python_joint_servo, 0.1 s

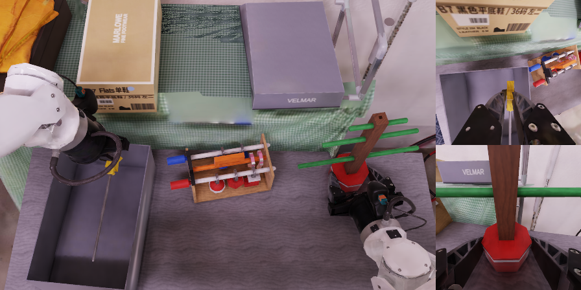R joints -98 -18 49 -112 59 -14 -26, 422 -270 -67, 91 16 -38, 18 -98 0, 72. L joints -51 -41 68 -109 -152 41 18, 399 204 52, 13 -26 -96, -16 -96 24, 12. Camera 24 3 876, 44 0 -90, 1 -100 0
right.servo_j([-1.712, -0.312, 0.862, -1.951, 1.032, -0.238, -0.446])
right.gripper.move(0.072)
left.servo_j([-0.881, -0.715, 1.191, -1.907, -2.645, 0.712, 0.306])
left.gripper.move(0.012)

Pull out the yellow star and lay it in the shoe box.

right.gripper.move(0.031)
left.servo_j([-0.771, -0.667, 1.185, -1.883, -2.588, 0.634, 0.214])
left.gripper.move(0.000)
